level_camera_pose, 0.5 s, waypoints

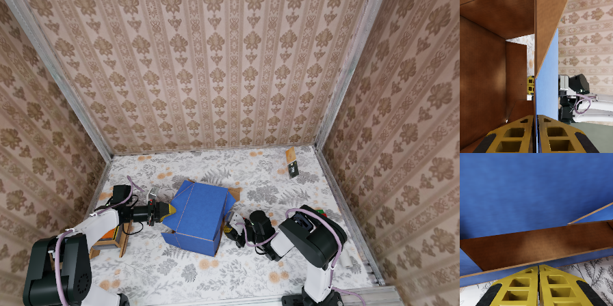R -23 854 361, -83 43 35, 39 2 92, 0. L -224 743 384, 92 32 24, 34 -94 -7, 3. Camera 896, -1 74 67, 100 1 0
R494713340417543535539502592000 L444686346592532524534406493003

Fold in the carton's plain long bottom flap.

R493711342417541538542500591000 L445686345593531522533406493000
